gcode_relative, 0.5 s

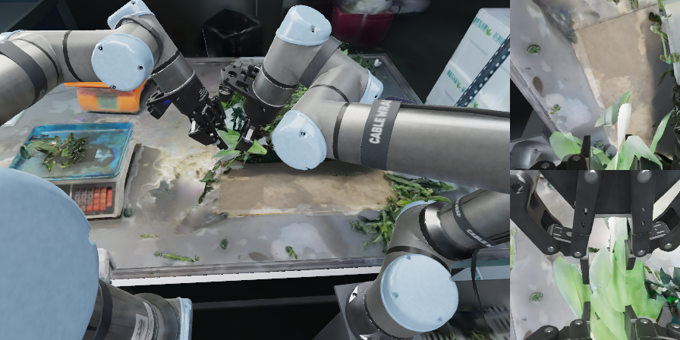R 360 -21 253, 13 35 -93, 94 -35 0, 32. L 375 18 254, -18 -47 -86, 94 -34 -1, 34. Camera -113 5 725, 63 -8 -77, -12 -99 1

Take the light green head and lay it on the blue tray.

T1 G91 G1 X-0.2 Y0.2 Z0.0 A0.4 B0.1 C0.4 S47.0
T2 G91 G1 X0.0 Y0.0 Z0.0 A0.0 B0.0 C0.0 S33.8
